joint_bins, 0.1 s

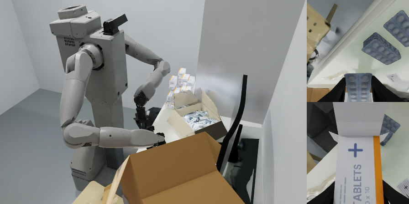R joints -31 -57 52 93 -8 17 86, 442 -235 96, -41 49 -77, 76 65 1, 51. L joints 52 27 -95 -116 -76 -41 62, 343 -122 91, 25 -30 -92, 76 65 0, 34. Camera 818 -1210 1134, -29 77 -56, 94 35 0

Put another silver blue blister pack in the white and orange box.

123 126 136 128 126 128 125 135 129 126 128 131 128 126 124 87
